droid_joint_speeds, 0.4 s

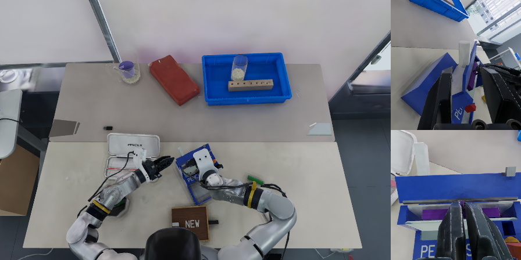R joints -79 -70 81 -27 107 13 -39, 339 -70 126, 74 32 -59, 39 -92 -1, 3. L joints -45 56 -42 -3 -111 22 -6, 348 25 147, 54 -82 -21, -46 -49 74, 26. Camera 36 -45 1039, 42 -3 -91, -7 -100 0

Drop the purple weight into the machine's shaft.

[-0.02, 0.01, -0.01, 0.01, 0.03, 0.03, -0.02, 0.81, 0.00, 0.00, 0.00, 0.00, 0.00, 0.00, 0.00, 0.68]
